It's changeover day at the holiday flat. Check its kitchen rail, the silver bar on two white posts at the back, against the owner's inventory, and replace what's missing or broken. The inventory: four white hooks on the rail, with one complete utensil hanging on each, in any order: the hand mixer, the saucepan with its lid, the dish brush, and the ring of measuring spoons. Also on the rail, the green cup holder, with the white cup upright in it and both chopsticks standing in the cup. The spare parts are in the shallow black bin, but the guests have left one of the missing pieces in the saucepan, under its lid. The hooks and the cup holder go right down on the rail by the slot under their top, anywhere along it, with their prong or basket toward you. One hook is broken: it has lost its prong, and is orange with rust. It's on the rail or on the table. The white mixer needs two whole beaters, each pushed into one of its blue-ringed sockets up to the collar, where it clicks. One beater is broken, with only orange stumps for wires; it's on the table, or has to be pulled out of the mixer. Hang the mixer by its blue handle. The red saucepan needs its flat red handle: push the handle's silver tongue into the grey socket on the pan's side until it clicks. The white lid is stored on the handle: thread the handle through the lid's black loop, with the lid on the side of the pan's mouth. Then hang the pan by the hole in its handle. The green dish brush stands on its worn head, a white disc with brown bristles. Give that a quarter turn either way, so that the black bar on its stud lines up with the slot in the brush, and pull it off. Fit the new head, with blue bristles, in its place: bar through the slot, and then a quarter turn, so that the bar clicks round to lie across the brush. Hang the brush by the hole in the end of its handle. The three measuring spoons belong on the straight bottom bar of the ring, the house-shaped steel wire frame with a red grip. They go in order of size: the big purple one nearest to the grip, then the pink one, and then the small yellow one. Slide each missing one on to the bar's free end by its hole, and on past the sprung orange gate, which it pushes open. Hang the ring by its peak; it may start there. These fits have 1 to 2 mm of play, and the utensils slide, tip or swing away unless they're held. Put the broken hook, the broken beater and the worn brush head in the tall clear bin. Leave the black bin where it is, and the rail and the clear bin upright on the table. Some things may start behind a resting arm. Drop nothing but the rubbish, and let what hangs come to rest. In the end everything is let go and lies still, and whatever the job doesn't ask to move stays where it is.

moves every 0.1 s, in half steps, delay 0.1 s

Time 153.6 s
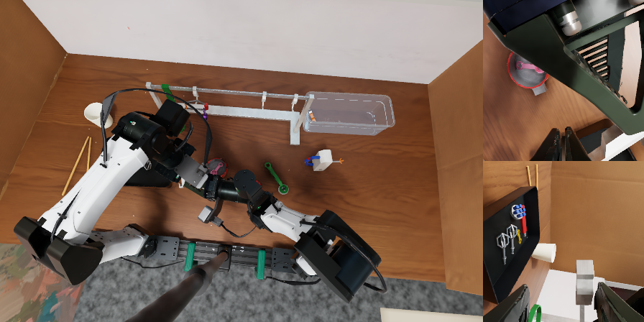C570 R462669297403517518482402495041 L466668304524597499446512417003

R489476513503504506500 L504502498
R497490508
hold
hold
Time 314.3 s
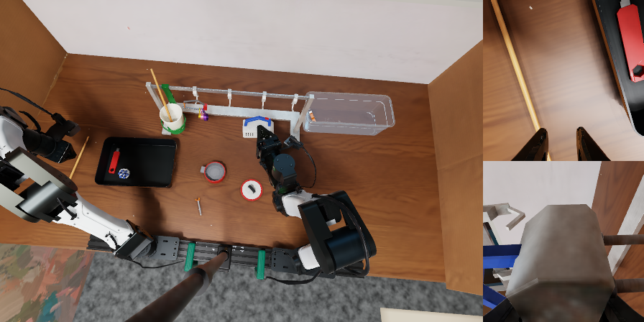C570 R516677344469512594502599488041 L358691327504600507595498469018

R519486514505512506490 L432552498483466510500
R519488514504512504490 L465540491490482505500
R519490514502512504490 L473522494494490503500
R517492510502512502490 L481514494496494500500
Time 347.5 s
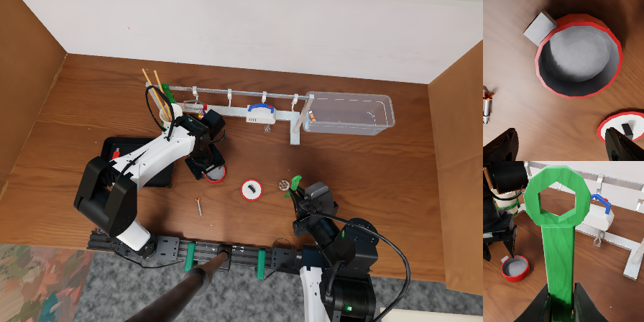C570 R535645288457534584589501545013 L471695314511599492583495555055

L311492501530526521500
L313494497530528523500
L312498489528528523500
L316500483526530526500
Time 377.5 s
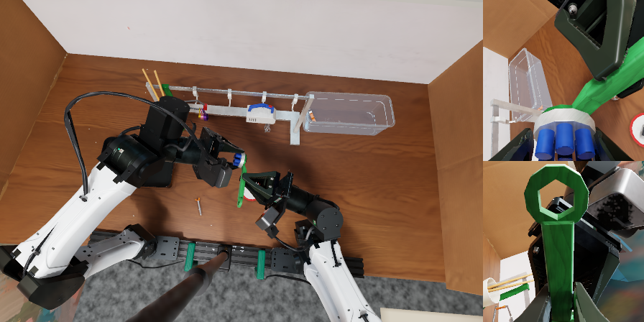C570 R502630291408476532530406515013 L503634300589545506468571438036

L500500498585528488490
L500500498581526488490
L500502498556520493490
L500502498530512497490
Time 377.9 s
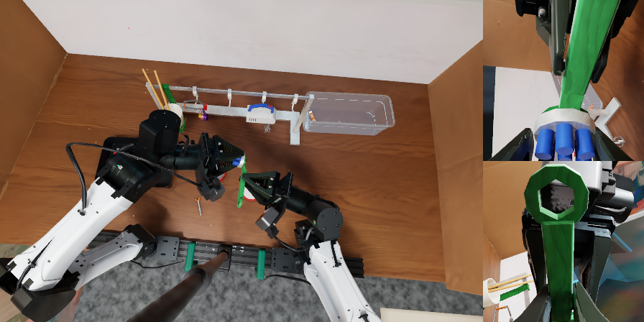C570 R502630291408476531530406515013 L503634300593535512468592477036

L500502498512508499490
L500502500504504500490
hold
hold
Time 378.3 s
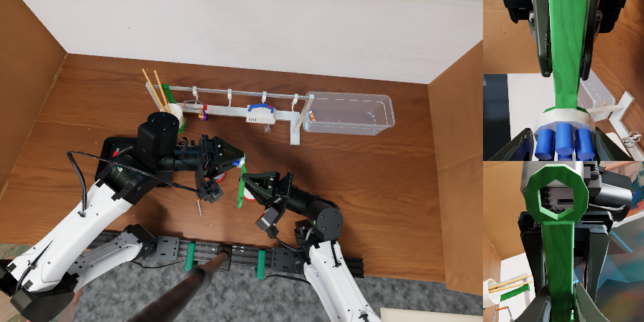C570 R502630291408476531530406515013 L503634301593535512468593483036

hold
R512508523489508507490 L500502498498502498516
R524514546477518514490 L500502498498502498516
R544534584454534528490 L500502498498502500513
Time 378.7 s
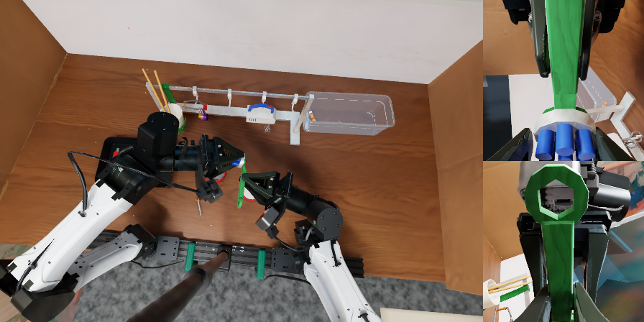C570 R502630292408475531532407518013 L503635300593534510468593483050

R563550619435548540490 L499496506
R575564638422560551490 L485478507504496500500
R584568643419566560490 L470462507506496497500
R595576636424574563490 L440472508498488498500
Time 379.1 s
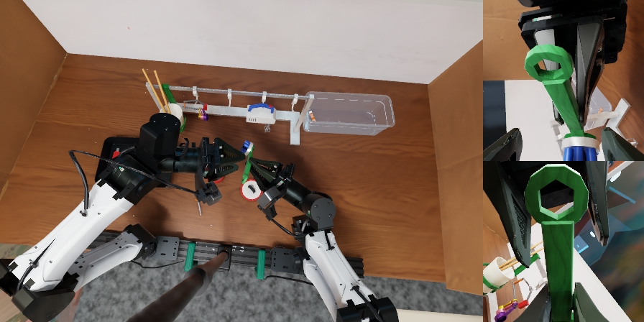C570 R509641310422476559553425540013 L502637299593537508465592480050

R605580631428580565490 L417482512494478497500
R608580623436584568490 L390508522478454496500
R611574616444588569490 L375544534459434496500
R616584606446592567490 L364572545442418497500
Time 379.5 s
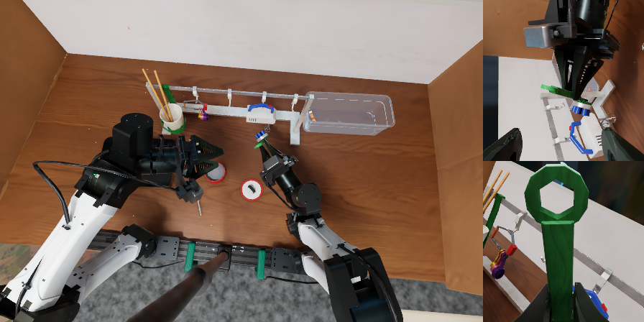C570 R521658328454488588584461538013 L485638303590538524472589465050

R620582599450594567490 L360578549433410496500
R611572588459584558490 L359582555431406496500
R599564575468574549490 L357586557431404496500
R574536565485552534490 L353580556436404498500
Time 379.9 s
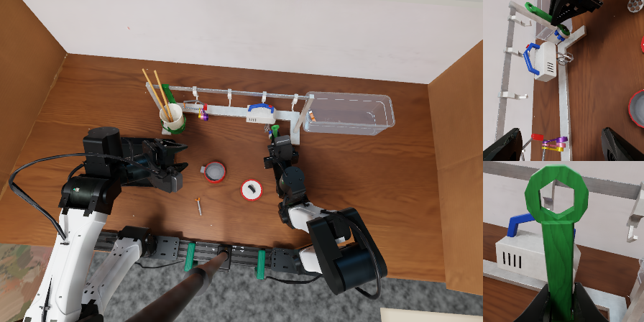C570 R534676343495510599600493506013 L459653312569552550505566425050

R556516559496536520490 L348572554438404500500
R538502541501522512490 L346578552438404500500
R532496523503516506490 L344580549438402502500
R527494514504514504490 L342578547436400504500
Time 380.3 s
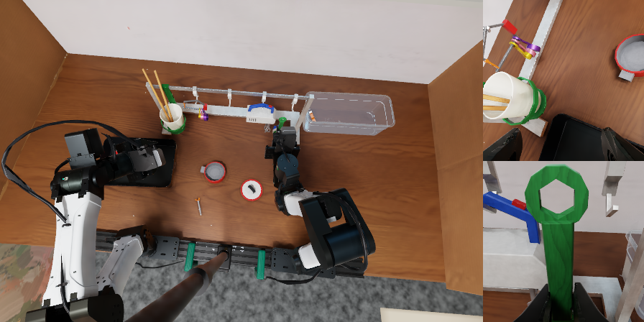C570 R537678347501512599600499499013 L440666319547569555540539417050

R527494512504512502490 L337572545436398506500
R525492512504512502490 L332564550438398508500
R525486512504512502490 L330564546438396508500
R519488508504510502490 L327564544439394510500
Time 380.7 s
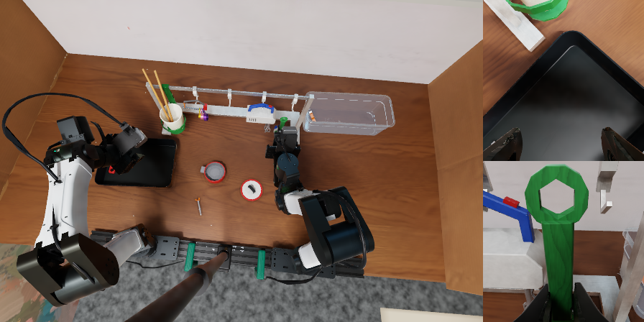C570 R538678348503512599600500497013 L417681327524588541576510436050

R513494505502506500490 L327564542437394510500
R508498501 L339562537443402511500
L350560534449410515500
L394552522469436515500
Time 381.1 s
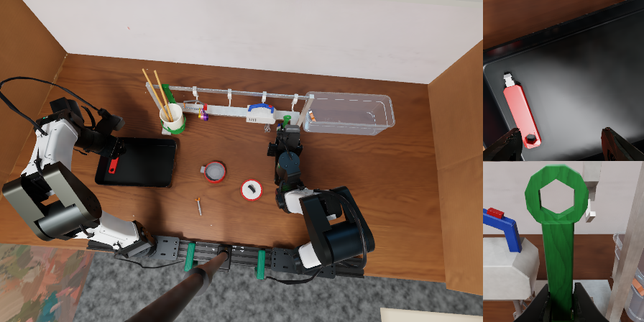C570 R540677348506511599600500494013 L395695334510599514597494476050

L429546517485460515500
L457520508495478514500
L468504503497486512500
L474496500497490510500
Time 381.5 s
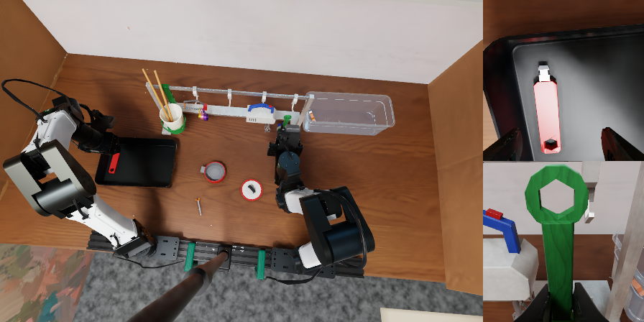C570 R540677349506511599600500494013 L389701336505599509599496490050

L476496500499492508500
L476496502499492508500
L476496502499494508500
L478496502499494508500
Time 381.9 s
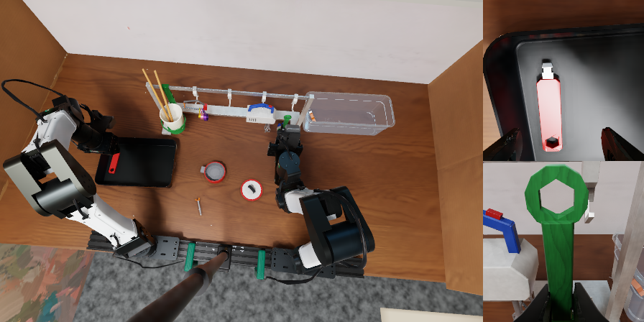C570 R540677349506511599600500494013 L388701335504600508600497492050

L482496504501496506500
L488494505
L494496505
hold
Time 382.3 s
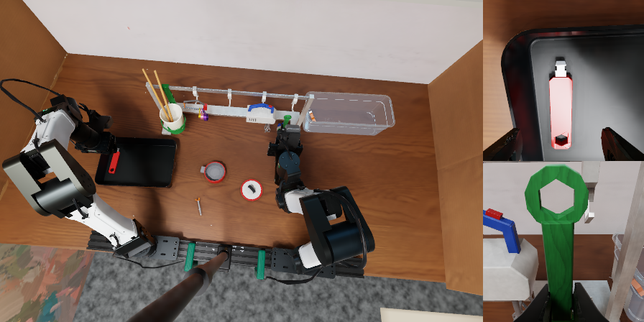C570 R540677349506511599600500494013 L386700336501600508600500494050

hold
hold
R507506509
R514510517498500500490
R520518524
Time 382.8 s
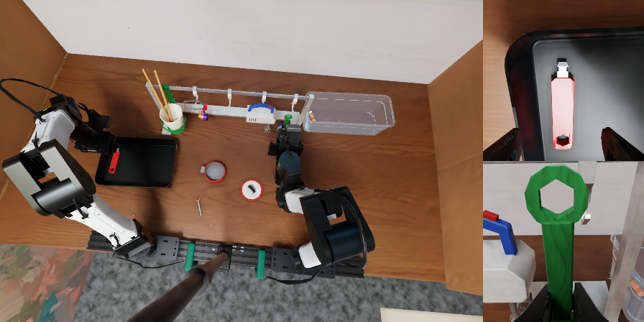C570 R542677350508511599600500492013 L386700336501600508600500494050

R517520527494496501490
R514520525494496501490
R510518523496494500490
R501518514496494500490
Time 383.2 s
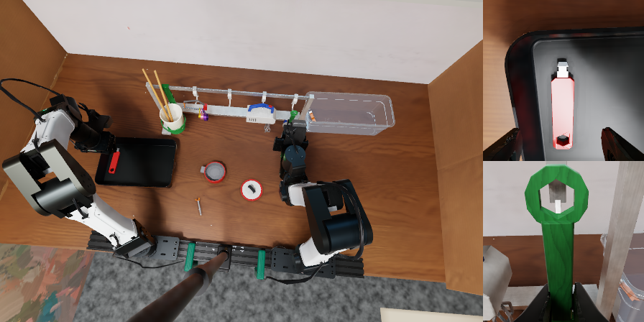C570 R547679354509512599600500490013 L386700336501600508600500494050

R494516505496494500490
R490508501498494500490
R492508501
R494508501
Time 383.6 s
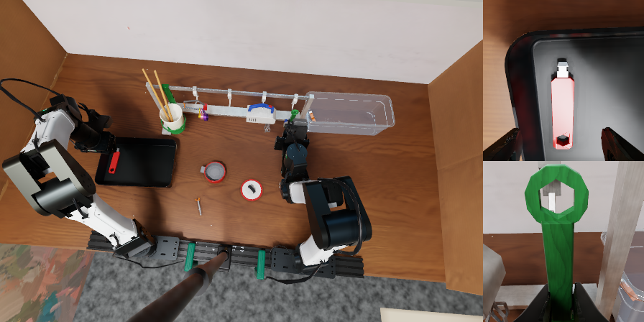C570 R547680355508514599600500492013 L386700336501600508600500494050

R494508501
R496506500
R496504500
hold
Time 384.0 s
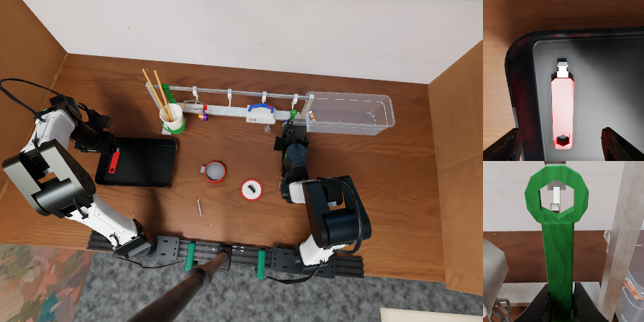C570 R546681355507514599600500493013 L386700336501600508600500494050

hold
hold
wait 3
R501504506
R501508512
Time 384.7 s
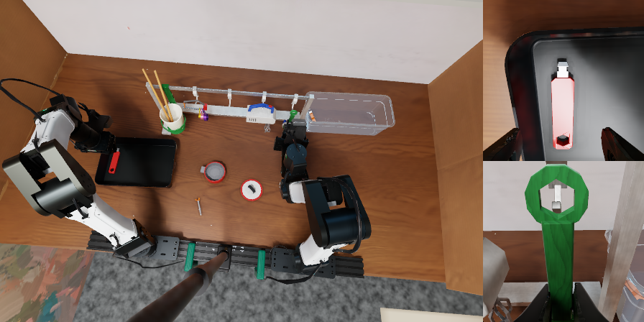C570 R546681355507514599600500493013 L386700336501600508600500494050

R499512516
R502512518
R504512520
R504512520
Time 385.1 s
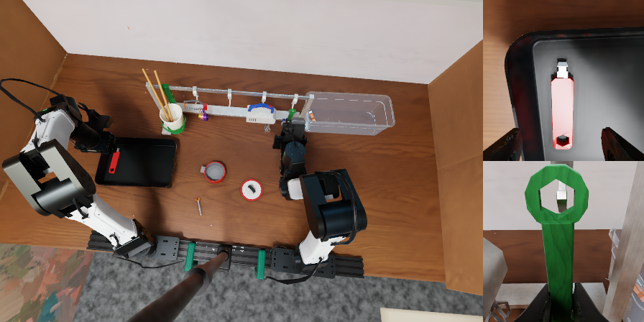C570 R546684358507514599600501493013 L386700336501600508600500494050

R504510518
R503510516
R505506510
R504504504
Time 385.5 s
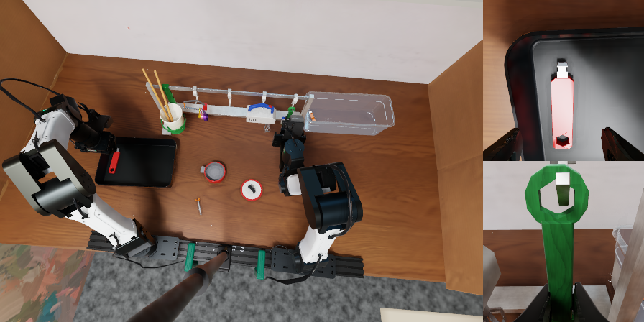C570 R546686360506514599600501493013 L386700336501600508600500494050

hold
hold
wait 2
R502500500500500500514
R502500500500500500512
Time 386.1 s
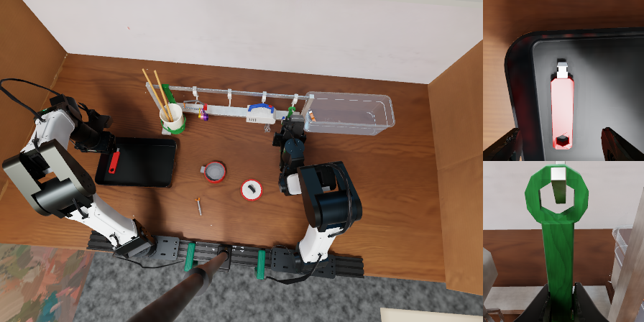C570 R546685361507514599600501493019 L386700336501600508600500494050

R500500500500500500509
hold
hold
hold
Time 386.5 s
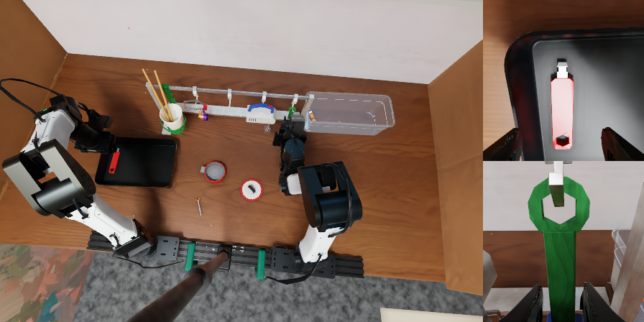C570 R546685361507514599600501493024 L386700336501600508600500494050

hold
hold
R496500476
R492498455498500500500
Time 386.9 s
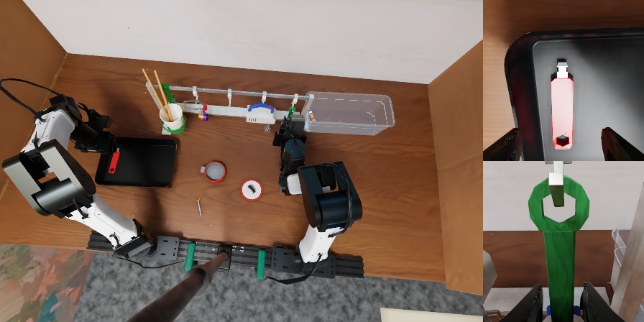C570 R546685361507514599600501493024 L386700336501600508600500494050

R492498432
R491486423
R496482436
R503484449
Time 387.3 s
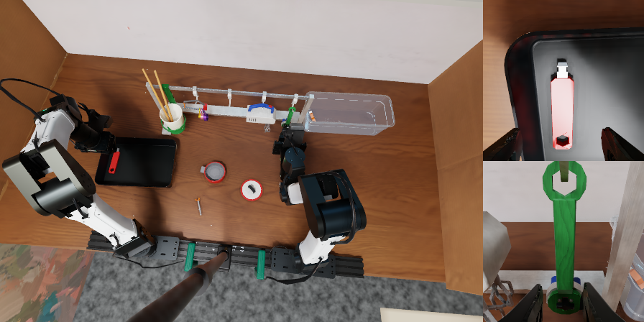C570 R545685351505515599600500495024 L386700336501600508600500494050

R505492467
R504494478
R503496484
R501496484
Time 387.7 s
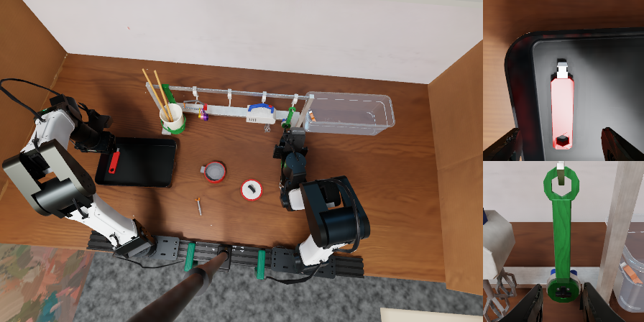C570 R545685349505515599600500495024 L386700336501600508600500494050

R501496484
R501496484
R503494488
R503496494
R502498498
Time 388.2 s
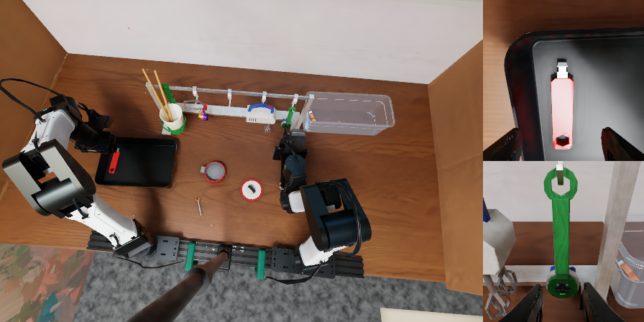C570 R545684347507515599600500493024 L386700336501600508600500494050

hold
hold
hold
R481506486494494499540 L504516502486500499488
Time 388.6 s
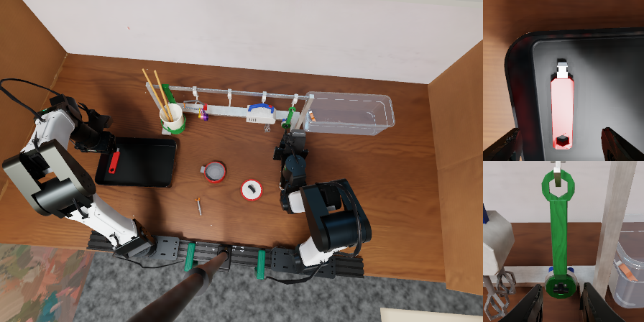C570 R546684347507515599600500493024 L386700336501600508600500494050

R463514473486486497540 L511532505474502500488
R429520450475474494540 L506556503470500503495
R406524434469464493531 L504568502472500507500
R379508429471456493519 L504564484476500504500
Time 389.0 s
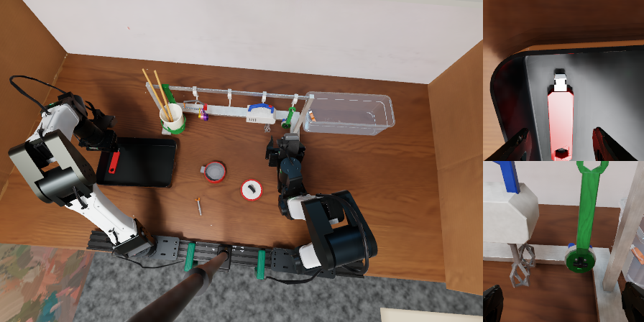C570 R536688339497529596600496504089 L387708338503600497600497493039

R367494434473452494505 L509558469480498504500
R366508422467450495500 L507542471488500503500
R369520414461450496500 L511540471490500501500
R364516418462452498500 L511532471488500501500
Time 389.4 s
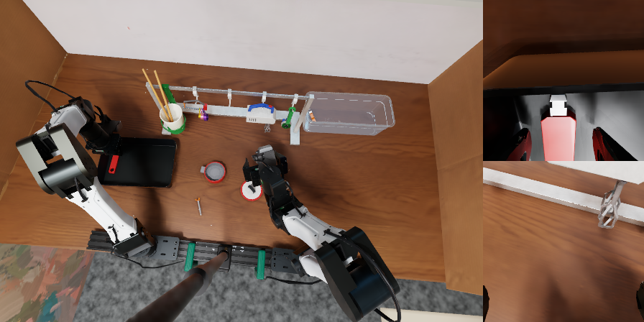C570 R516694323476552582594492532093 L387714337502600493600498494039

R356508425464452499500 L512524473488500501500
R364506440468458503500 L512518475490500501500
R377516447468462503500 L512516475490500501500
R415532474476476502500 L501510484494500503500
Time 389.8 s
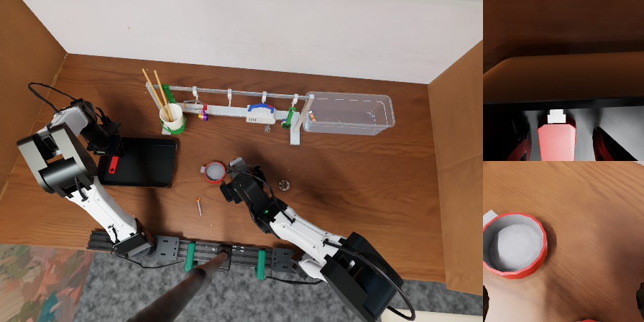C570 R495698310461568562583497555093 L387715336502600492600498494039

R442534499486486503500 L491502495496498504500
R467522511492494503500 L491502493
R475506508496496502500 L491502495
R479494508498496504500 L493502495
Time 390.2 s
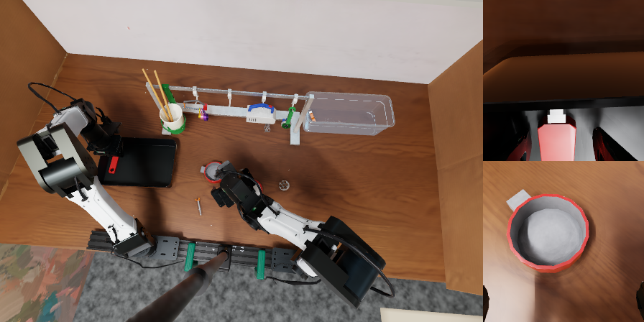C570 R491703309459572557581499559093 L387715336502600492600498494039

R479492508499496506500 L493502495
R479492508498496504500 L493502495
R481494508498496504500 L493502495
R484496505 L493502495
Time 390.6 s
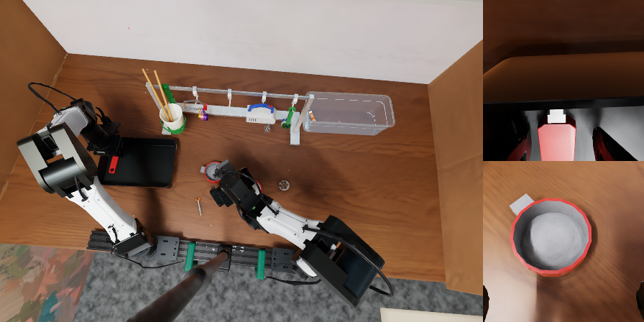C570 R489702310458571557580500559093 L387715336502600492600498494039

R492500503 L493502495
R496500502 L493502495
L496502496
L498502498
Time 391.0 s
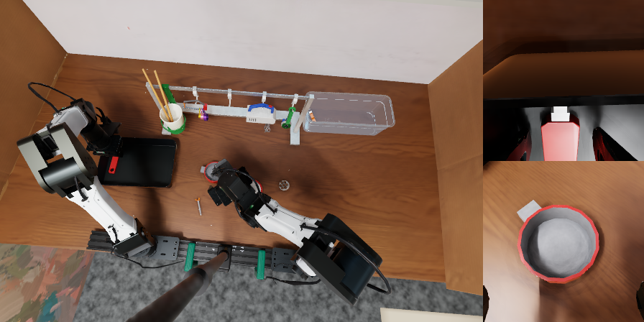C570 R488702310456571555580502560093 L386715336500600491600499495039

hold
hold
hold
hold
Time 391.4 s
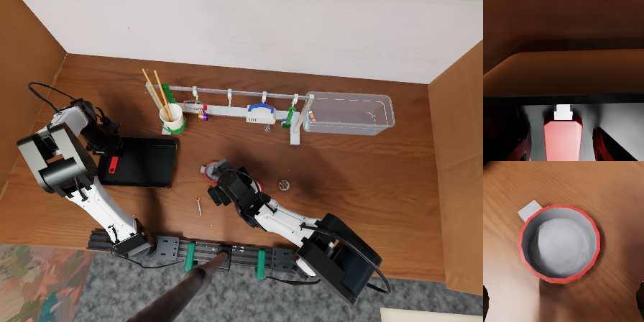C570 R488702310456571555580502561093 L386715336500600491600500495039

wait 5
R483514508500504500500 L502502500500500500462
R465528517500508500500 L502502498500500500462
R465542531498510500500 L500502500502500500480
R474548543498512500500 L500502498502500500480
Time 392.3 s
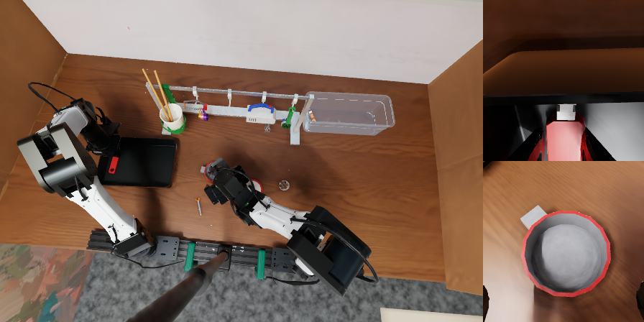C570 R483707313456571555580503560093 L386715336500600491600499495022

R484542542500510500500 L502502500500500500480
R489534533500508500500
R497524528502506500500
R498520526502506500500
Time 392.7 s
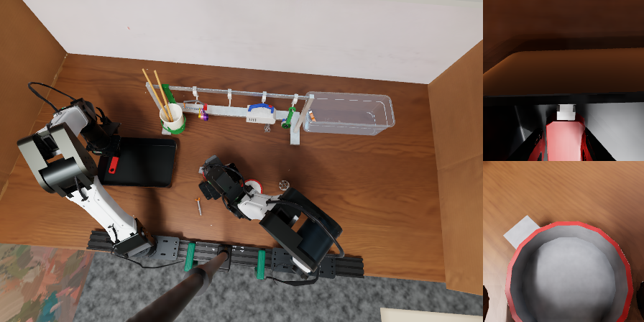C570 R478713318457571556581503559093 L386715336500600491600500495022

R502512518
R505508510
R507502507
R507500507
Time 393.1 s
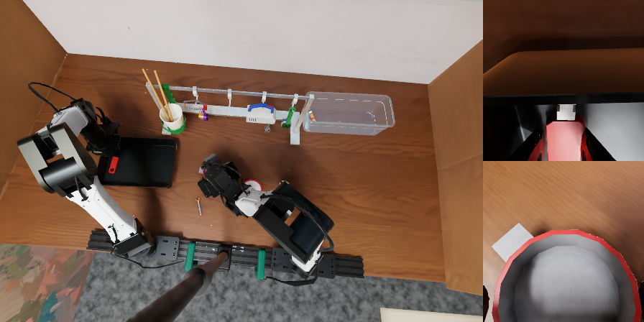C570 R478714319457571556581503558093 L386715336500600491600500495022

R509502505
R509502505
R509502505
R508504503
R506502501
R504502500
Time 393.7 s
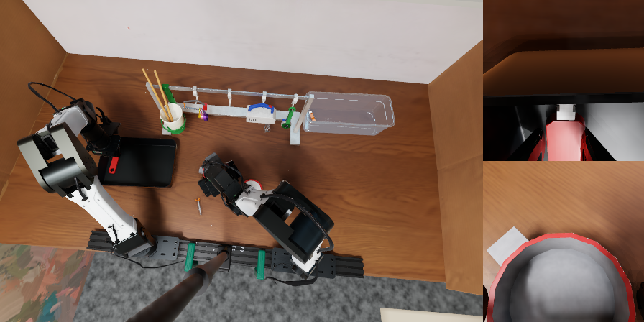C570 R478714320458571557582503557093 L386715336500600491600500495022

hold
hold
hold
hold
R502502498498500500460
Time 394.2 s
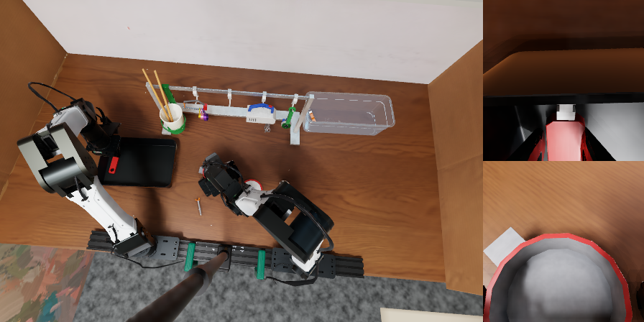C570 R479714320458571557582502557093 L386715336500600491600500495022

R502502498498500500460
R502502498498500500460
R500502498498500500460
R500502498500500500460
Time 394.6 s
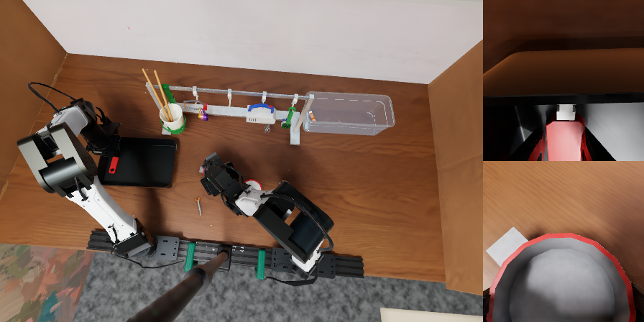C570 R479714320458571557582503557076 L386715336500600491600500495022

hold
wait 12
R502468500500500502490 L500470498502500500490
R502436500502500504490 L500436500504500502490
R538422480500502500490 L516402501506498501490
